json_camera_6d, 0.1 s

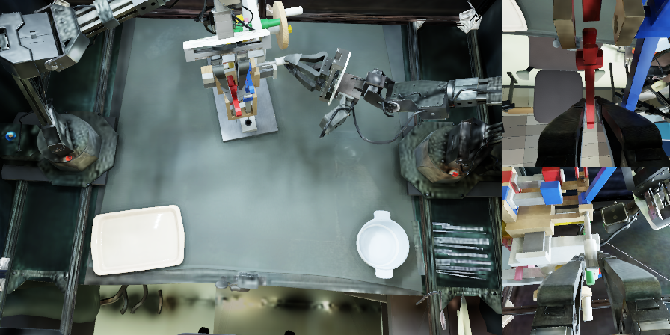R 78 -210 771, -94 -32 9, 0 -28 -96, 12. L -30 -131 716, 13 84 52, 98 -19 6, 8. Camera 972, -1 -27 -96
{"right": {"position": [0.078, -0.210, 0.771], "rotation": [-0.331, 0.905, -0.268, 0.000, -0.284, -0.959], "gripper": 0.012}, "left": {"position": [-0.030, -0.131, 0.716], "rotation": [-0.147, -0.506, 0.850, 0.981, -0.186, 0.058], "gripper": 0.008}}

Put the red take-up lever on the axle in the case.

{"right": {"position": [0.078, -0.210, 0.771], "rotation": [-0.331, 0.905, -0.267, -0.001, -0.284, -0.959], "gripper": 0.000}, "left": {"position": [-0.031, -0.134, 0.715], "rotation": [-0.142, -0.506, 0.851, 0.981, -0.187, 0.053], "gripper": 0.000}}
